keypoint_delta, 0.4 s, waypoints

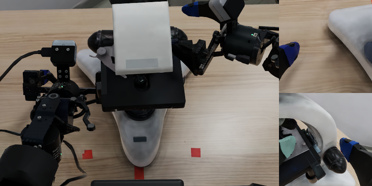R 63 590 504, -86 18 48, 49 0 87, 71. L -137 755 507, 2 60 80, 100 1 -3, 100. Camera 818, 0 85 52, 100 0 0

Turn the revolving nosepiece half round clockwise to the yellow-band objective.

R490500498502500504498500496 L504509492506510491497510493
